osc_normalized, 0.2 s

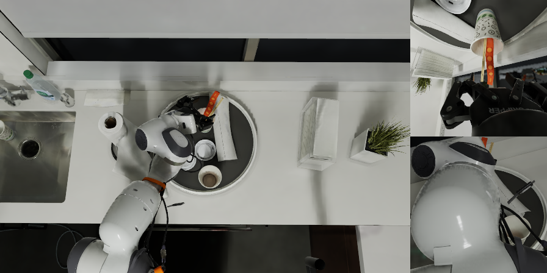R 822 -182 205, 61 -53 -59, 66 76 0, 88. Camera 359 -236 1389, 28 4 -96, 12 -99 0

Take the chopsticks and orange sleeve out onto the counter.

[0.018, -0.017, -0.019, 0.000, 0.000, 0.000, -1.00]
